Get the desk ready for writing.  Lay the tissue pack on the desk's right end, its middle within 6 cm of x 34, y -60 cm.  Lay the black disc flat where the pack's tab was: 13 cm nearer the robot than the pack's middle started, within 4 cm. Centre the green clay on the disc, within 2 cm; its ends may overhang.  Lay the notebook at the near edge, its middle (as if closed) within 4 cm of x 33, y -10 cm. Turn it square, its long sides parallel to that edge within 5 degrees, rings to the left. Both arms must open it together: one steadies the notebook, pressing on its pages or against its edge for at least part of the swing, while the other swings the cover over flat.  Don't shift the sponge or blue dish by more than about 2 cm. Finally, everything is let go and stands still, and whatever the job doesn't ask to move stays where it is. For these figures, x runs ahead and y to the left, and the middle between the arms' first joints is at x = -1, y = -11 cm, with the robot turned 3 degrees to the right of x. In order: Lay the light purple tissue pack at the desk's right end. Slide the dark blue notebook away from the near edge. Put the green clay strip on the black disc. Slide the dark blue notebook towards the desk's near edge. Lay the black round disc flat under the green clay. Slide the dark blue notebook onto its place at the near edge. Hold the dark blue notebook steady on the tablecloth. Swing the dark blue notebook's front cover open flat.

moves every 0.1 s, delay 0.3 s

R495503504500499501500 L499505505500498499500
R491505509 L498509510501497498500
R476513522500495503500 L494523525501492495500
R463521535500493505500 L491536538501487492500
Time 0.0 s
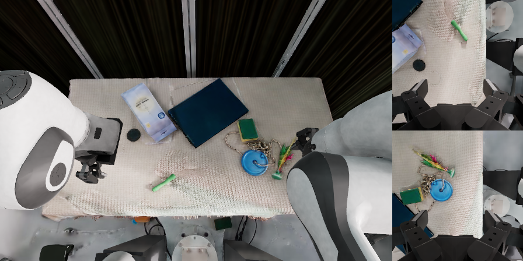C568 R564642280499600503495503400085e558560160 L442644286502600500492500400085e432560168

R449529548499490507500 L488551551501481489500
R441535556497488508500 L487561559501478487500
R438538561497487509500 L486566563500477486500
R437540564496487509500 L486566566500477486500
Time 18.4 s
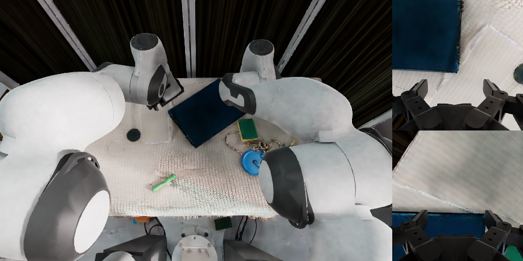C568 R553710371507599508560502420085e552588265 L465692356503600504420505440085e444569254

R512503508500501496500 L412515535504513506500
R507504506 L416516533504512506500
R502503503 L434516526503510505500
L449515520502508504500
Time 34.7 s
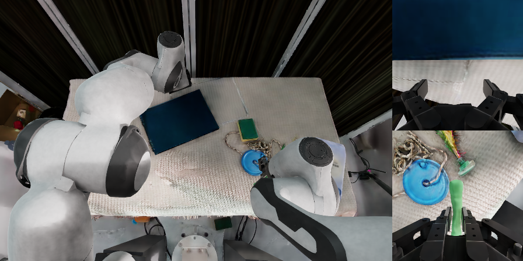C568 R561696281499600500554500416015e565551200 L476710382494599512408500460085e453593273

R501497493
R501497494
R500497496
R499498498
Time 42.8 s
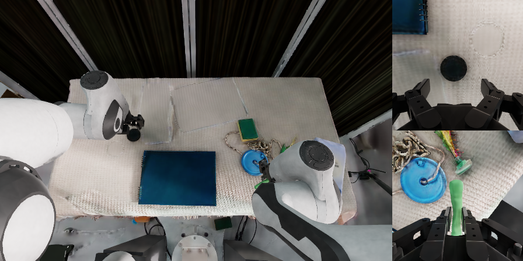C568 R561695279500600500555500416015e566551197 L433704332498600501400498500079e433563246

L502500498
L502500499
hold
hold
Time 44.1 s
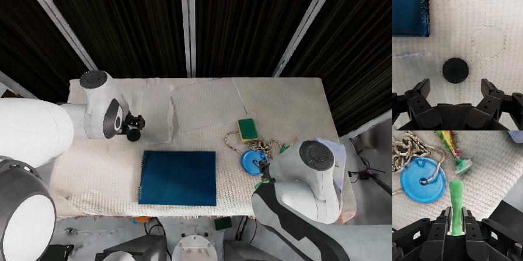C568 R561695279500600500555500416015e566551197 L434705331500600499400500502079e433563247

L500535503
L499525505
L498517507503500501500
L497512507503500501500
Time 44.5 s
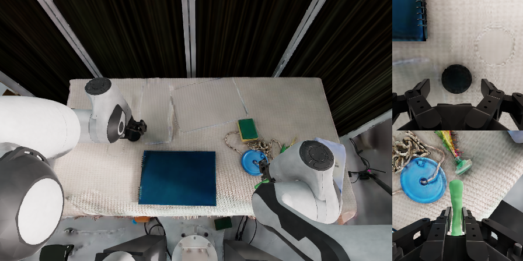C568 R561695279500600500555500416015e566551197 L435714329501600497400501501079e433567252

L497511507503500501500
L497508506503500501500
L497506505503500501500
L496504505503500501500
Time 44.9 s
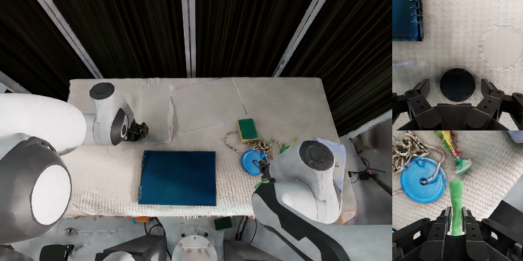C568 R561695279500600500555500416015e566551197 L435718329501600497400501501079e432569255

L496503505503500501500
L496502505503500501460
L496502505503500501460
L496503503502500501460
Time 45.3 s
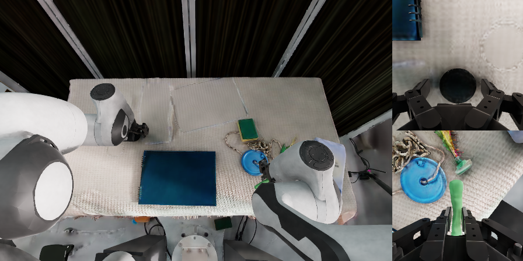C568 R561695279500600500555500416015e566551197 L435720329501600497400501501079e432570256

L497503501502500501467
L500502499501500501477
L499504498501500501479
L499500498500500501479
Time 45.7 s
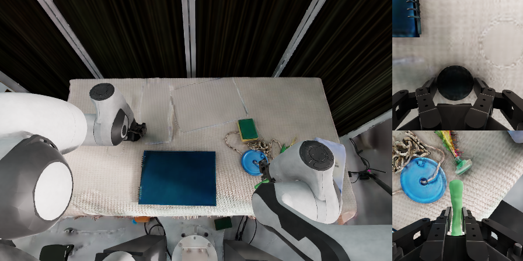C568 R561695279500600500555500416015e566551197 L435719330501600499400501501056e432570256

L499496497500500501479
L499486497
L499476497
L499466496
L500459494
L500462491
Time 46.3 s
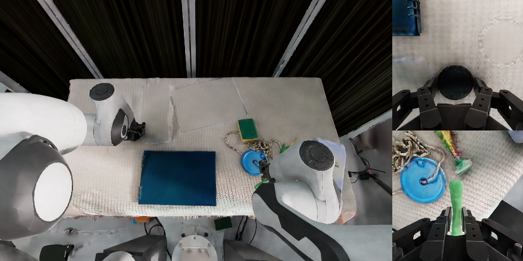C568 R561695279500600500555500416015e566551197 L435718331501600500400501501055e432569255

L501468489
L501478487
L502487486
L502492486
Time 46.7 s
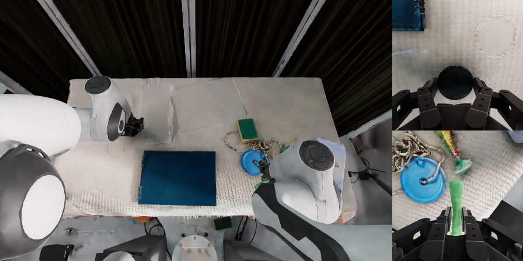C568 R561695279500600500555500416015e566551197 L434709333500600501400500501055e433566251

L502494486
L502493487
L502493488
L502493490
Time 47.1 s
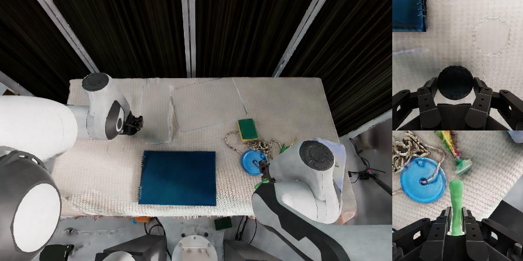C568 R561695279500600500555500416015e566551197 L434708333500600501400500501055e433564249

L502494493
L501496496
L500498498
hold
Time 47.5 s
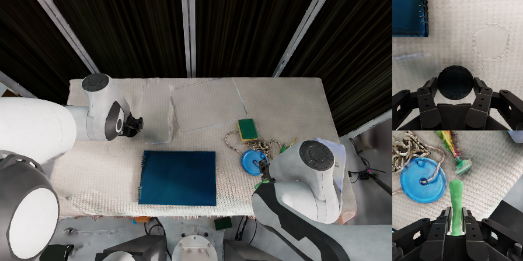C568 R561695279500600500555500416015e566551197 L435706330500600500400500502055e433564247

hold
L500502501
L500502502
L501502502
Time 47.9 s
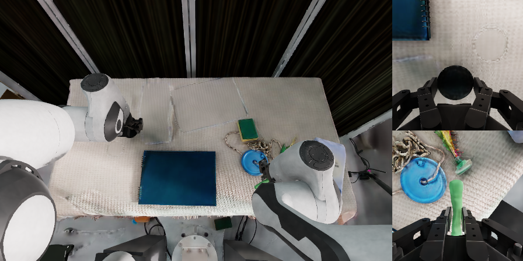C568 R561695279500600500555500416015e566551197 L434705329500600499400500502055e433563246

L501502502
L501502502
L500502502
L500502502
L500502502
L506502499
L511501497
L526502491
L538503485
L537513485
L530523487
L516528492
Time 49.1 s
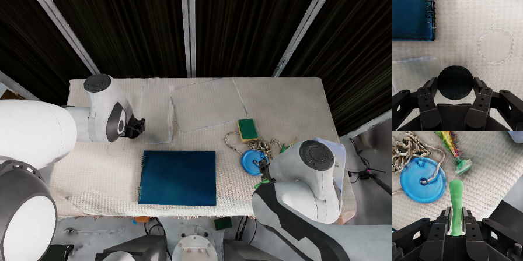C568 R561695279500600500555500416015e566551197 L440706328501600498400501501055e434563246

L505531497
L499526500503501502490
L497520503503501502490
L497515504503501502490
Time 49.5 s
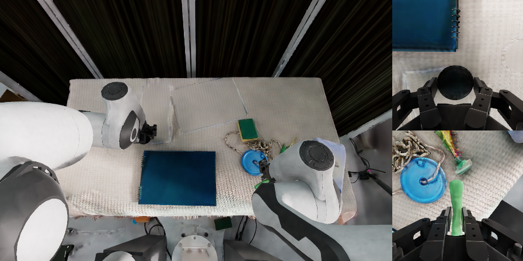C568 R561695279500600500555500416015e566551197 L448712324502600497400502501055e436564248

L496511504503501502490
L496507505502501502490
L496504505502501503490
R494500503 L496502506503501503515
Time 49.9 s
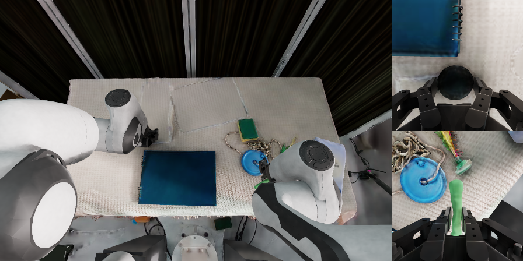C568 R561695279500600500555500416015e566551197 L448718323502600498400502500055e436567252

R487501506 L497501506503502503515
R467502513 L497501506503502502515
R451504521 L497501506502502502508
R434506529 L498494505
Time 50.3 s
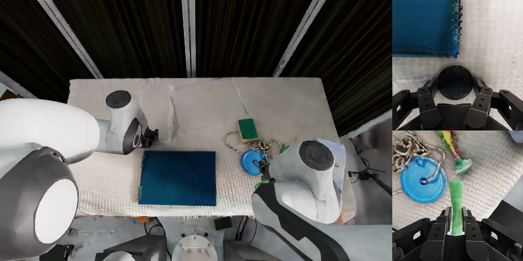C568 R561695279500600500555500417015e566551197 L448718323502600498400502500059e436567253

R425509535 L499487503
R420512538498503498490 L498467501
R419514540498503498490 L495448498
R419516541498503498490 L476442485499486500495
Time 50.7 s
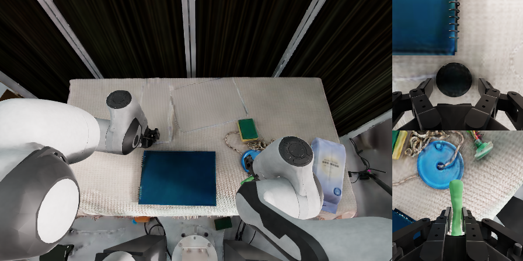C568 R543695284498600502557502418015e561552203 L447718324501600499400501502070e437567252

R419516542498503498490 L458444473498473499495
R419516542498503498490 L439458458497460498492
R419515542497503498490 L427472448496454497500
R419515541496503498490 L424482443496451496492
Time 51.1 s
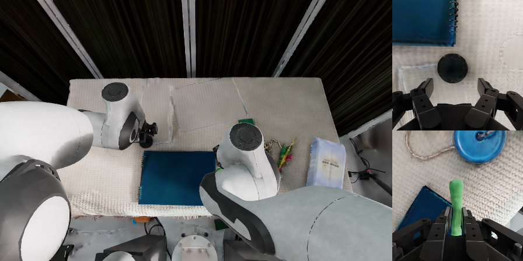C568 R521696292499600502557502418015e553553214 L445708326500600501400500495067e436563246

R419514541496504498490 L426486442497450496495
R419513541497504498490 L430487444497450496491
R418513541497503497490 L433486446497449495495
R418513542497503497490 L435485448498449495491
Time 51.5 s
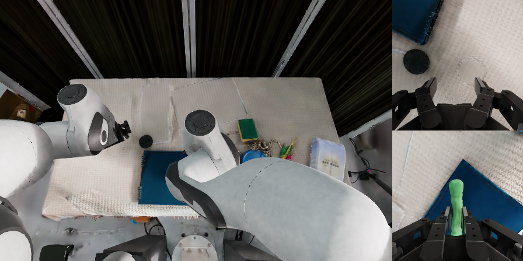C568 R494699303498600502557503418015e541560227 L419701314501600499416500446056e431557234

R418512543497503497490 L435485450498449495495
R424512543498503496490 L440486453498452495492
R429512542499503496490 L446487456498456495500
R447510536499503496490 L463489466499466495500
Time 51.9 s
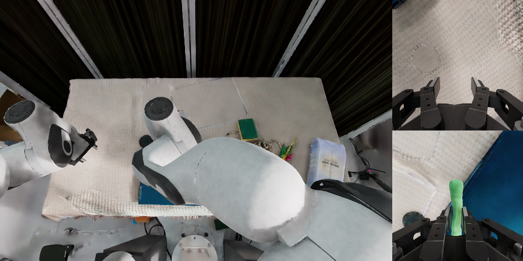C568 R468701312497600501557503418015e529569237 L395698301503600499454500411045e427555226

R462508531499503496490 L478491475499475495500
R481505524500502495490 L495493486500485496500
R494502519500502495490 L505494493500492496500
R501499514500502495490 L509495496500496496500
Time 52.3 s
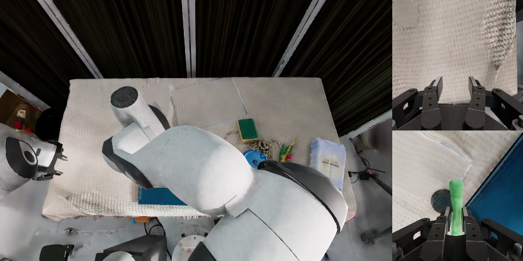C568 R449704319496600500556502417015e520579244 L377696290505600499491500400041e424554222

R504497511500503495490 L510495496500498496500
R506496510501503496490 L509495496500498496500
R506496509501502496490 L509495496500499496500
R506498508500502496490 L508495497501499497500
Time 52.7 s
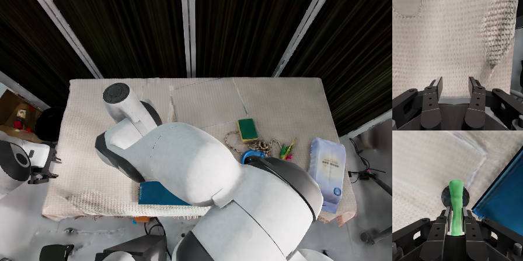C568 R446705321496600499557501418015e518583246 L376696289505600499497499400041e423554221

R505499506 L506495498
R503501504 L504497498
R501501502 L502499498
L500501498
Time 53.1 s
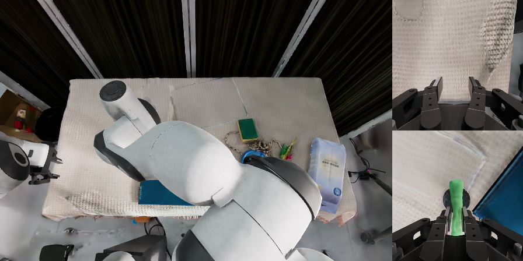C568 R447704323500600500555500416015e517584247 L378695289508600499499499400041e424554220

L499501498
L499501499
L499501500
hold
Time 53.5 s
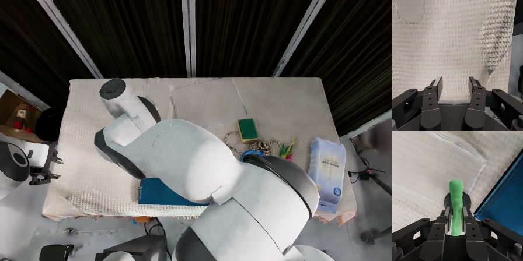C568 R447705324501600499554499416015e517585247 L379695288509600500499500400041e424553219

hold
hold
hold
hold
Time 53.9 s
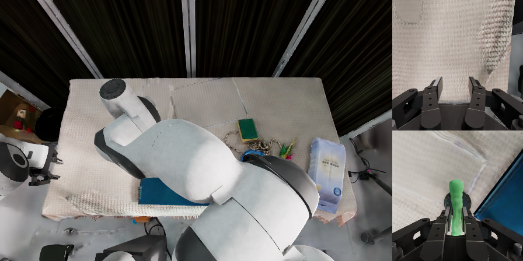C568 R447705324501600499554499416015e517585247 L379695288509600500498500400041e424553219

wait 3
R501503500500504501490
R501507500500508501490
R500517501500519500490
R500528501501527500490
R499531502501527501490
R496530503501523502490
R494524504501515503490
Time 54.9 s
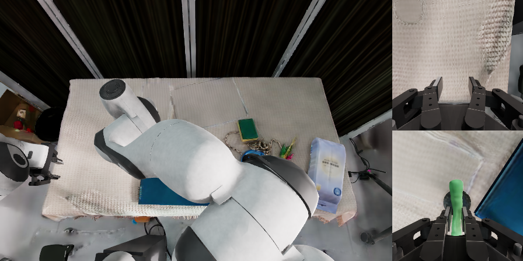C568 R448706324501600499545499411015e517585247 L379695288509600500498500400041e424553219

R494519505502509503490
R493515506502505503490
R493513506502504503490
R493510506502503503490
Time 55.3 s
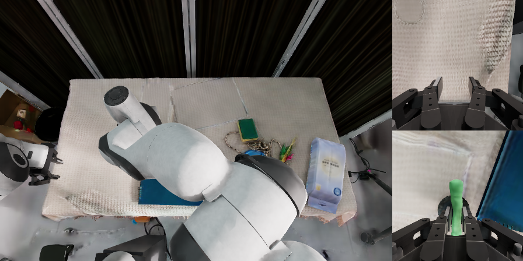C568 R449713323503600498526497403015e515589248 L379695288509600500498500400041e424553219

R493508506502502503490
R493507506502502503490
R493506506502502503490
R493506506502502503521
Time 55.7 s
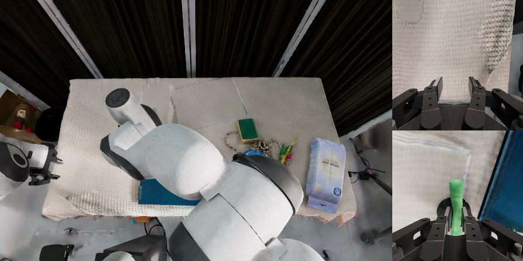C568 R449715323503600498524498403015e514590249 L379695288509600500498500400041e424553219

R493506506502502503521
R495505504501501502520
R497504503501500501511
R498495502
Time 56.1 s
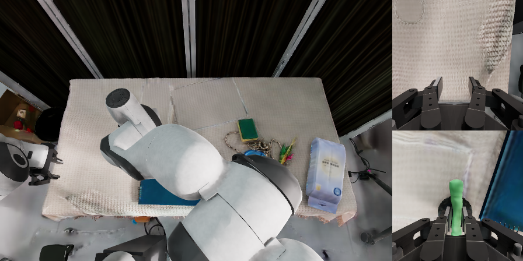C568 R448716324501600499523499403024e514590249 L379695288509600500498500400041e424553219

R499486501
R506465498
R514448493
R541450480499502498500 L506501501
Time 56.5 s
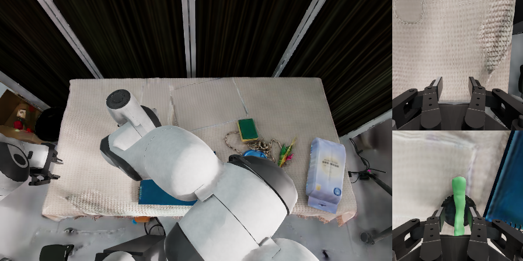C568 R447716324501600500522500403036e513591248 L379695288509600500498500400041e424553219

R567460465498504496500 L512502501
R588476452497505494500 L530505500
R598488444497506494500 L547508499
R599493442498506494500 L566511498
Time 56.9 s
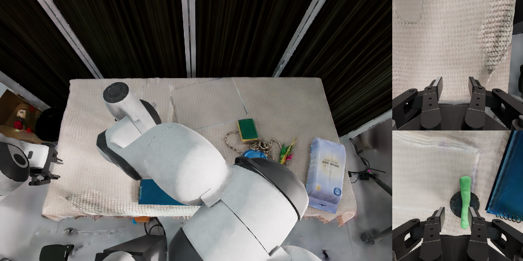C568 R450706326500600503521503402036e516584245 L379695288509600500498500400041e424553219

R599495441499506495500 L578510498
R597494442500506495500 L584509496
R596493443501505495500 L584507495
R595493443501505495500 L583507494
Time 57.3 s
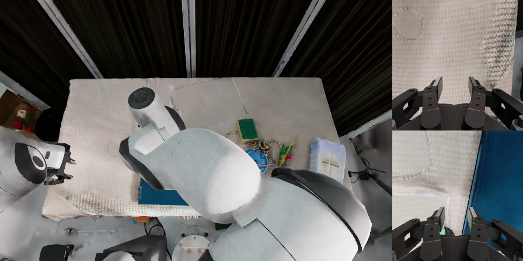C568 R475705316506600500513499401036e525572238 L394700289509600499496499400041e427553220

R593493443501505495500 L582507494
R592493443501505495500 L575507495
R590494443501505495500 L569506495
R584494445501504496500 L551504496
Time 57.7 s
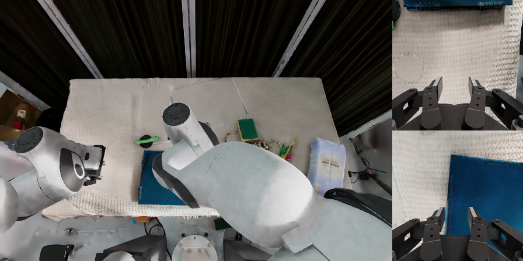C568 R498706306510599499507499400036e534564232 L416703289509600499496499400041e431553219

R578495447501504497500 L536503497
R559495455501502498500 L519502498
R543495463 L509502499
R523495472 L504501499
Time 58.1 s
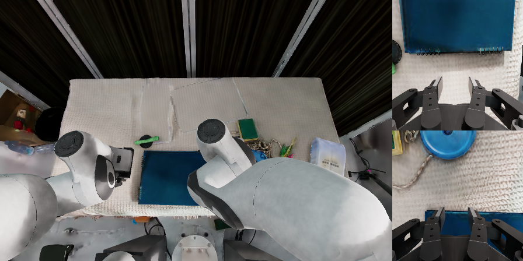C568 R524706295516599499501499400036e544558225 L436705288509600500496500400041e435553220

R511496479 L503501499
R505497483 L503500499
R504498485 L503500499
R504499486 L503500499
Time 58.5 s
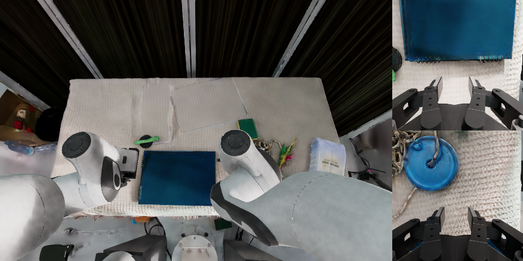C568 R537705288517599499498499400036e552555220 L439706288509600500496500400041e436553220

R504499486 L503500499
R504499487 L502500499
R503498491
R501498495
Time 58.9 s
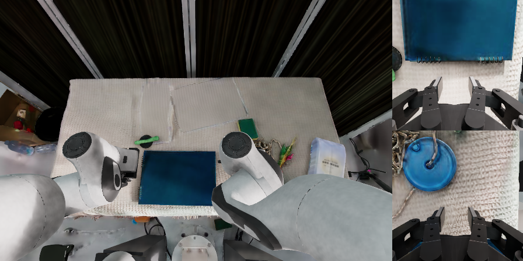C568 R537705287517598499499500400036e553554218 L439706288509600500498500400041e436553220

hold
hold
R499501502
R500502502
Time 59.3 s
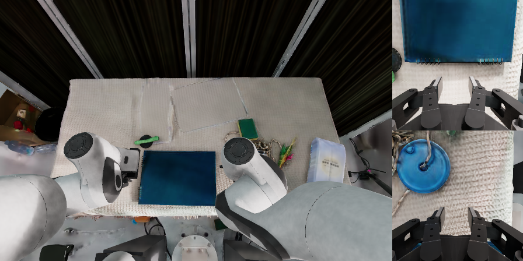C568 R538704284517599500499500400036e554554216 L440706288509600500498500400041e437553220

R500502502
R500502502
R500502502
R500502502
R500502502
R500502502
R500502502 L500505500
R500502502 L500510499
R500501502 L500520498
L501530497
L503531497
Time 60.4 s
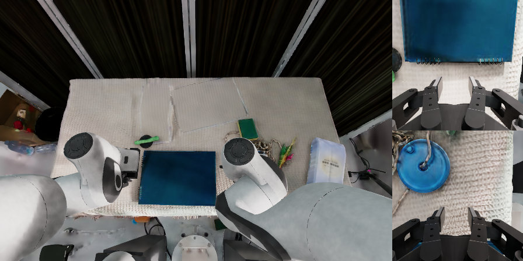C568 R538704284517599500500500400036e554554216 L439706288509600500499501400041e437553222

L504529498
L505523501
L505518504
L504512506
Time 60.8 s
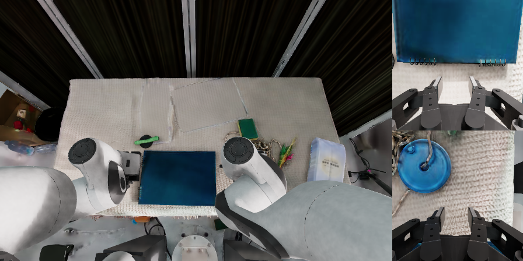C568 R538705285517598500500500400036e554554217 L440713286508600501500501400041e437555228

L502508507
L501506506
L500504506
L503504505
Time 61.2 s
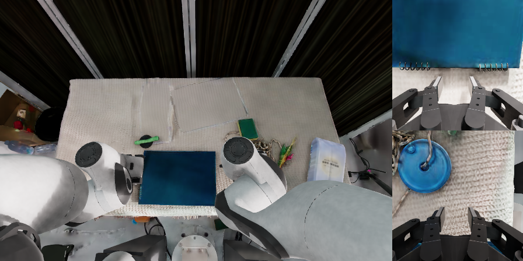C568 R538705285517598500500500400036e554554217 L441716285508600500499500400041e438557233

L506503505
L510503504
L513503503
R499505499 L515503502
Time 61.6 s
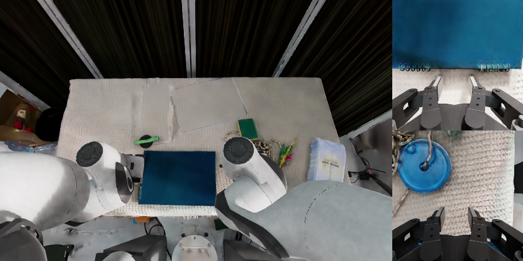C568 R538705285517598500500500400036e554554217 L441717286508600500499500400041e438557234

R499510499 L517503502
R498522498 L521503501
R497533498 L525503500
R498534498 L531504498
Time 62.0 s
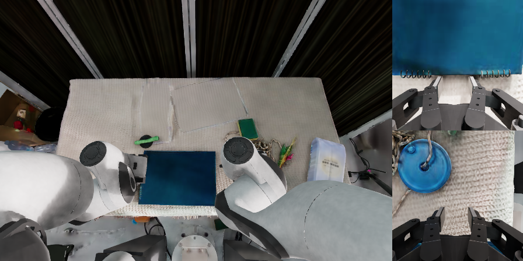C568 R538705285517598500500500400036e553554217 L444717286508600500497500400041e439557234

R499532498 L535504497
R500524500 L531504497
R500517503 L525503498
R499510504 L516503499
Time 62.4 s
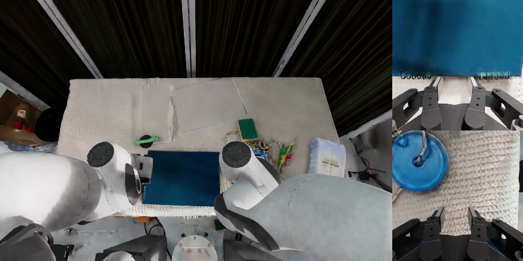C568 R537713283517599499499499400036e549556223 L450717286508600501497501400041e441557234

R499506505 L510503500
R499503504 L508503501
R499502504 L507503501
R499502503 L507503501
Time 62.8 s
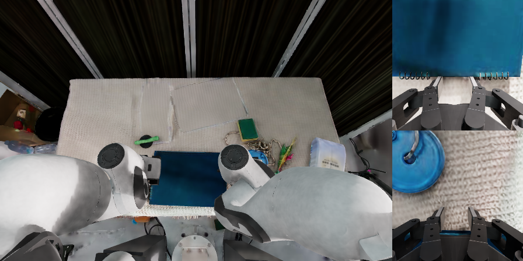C568 R537717283517599499499499400036e547559228 L455717285508600501497501400041e443557234

R500502503 L507503501
R500502502 L506503500
R500502501 L504502500
L502501500
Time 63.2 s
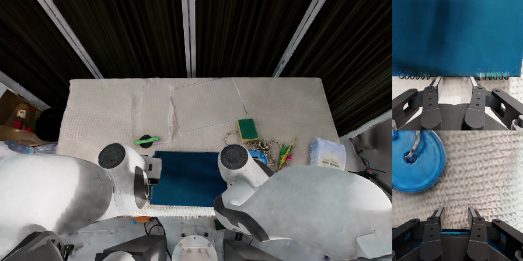C568 R537717284517599499499499400036e546559228 L455717285508600501497501400041e443558235

hold
hold
hold
hold
